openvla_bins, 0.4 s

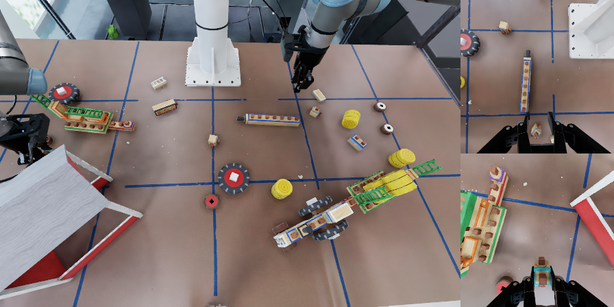R -617 6 654, -6 43 90, 22 89 -41, 32. L 247 -256 718, -5 43 90, -4 -90 43, 45. Camera 700, 5 -42 -90

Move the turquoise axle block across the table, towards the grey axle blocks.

195 68 138 129 121 114 64 128 128 128 128 128 128 131
